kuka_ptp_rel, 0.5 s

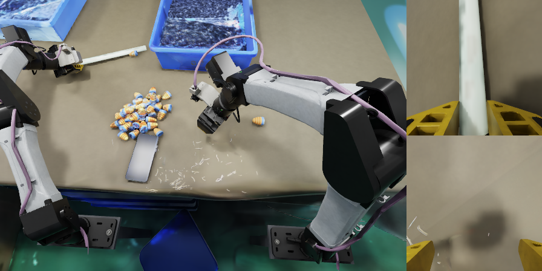R joints 35 112 79 -37 -10 -22, 347 -39 62, 18 34 -92, 85 -52 -3, 72. L joints 28 158 141 -42 42 98, 600 499 33, 65 -42 -64, -76 -28 -59, 22. Camera 3 -40 617, 45 4 -89, 5 -100 -2

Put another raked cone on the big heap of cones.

R: PTP_REL {A1 -22.35, A2 1.69, A3 1.63, A4 -13.53, A5 -10.02, A6 -37.37}
R: GRIP(72.3)
L: PTP_REL {A1 -0.29, A2 -1.62, A3 -1.21, A4 -6.99, A5 -0.28, A6 10.95}
L: GRIP(17.5)
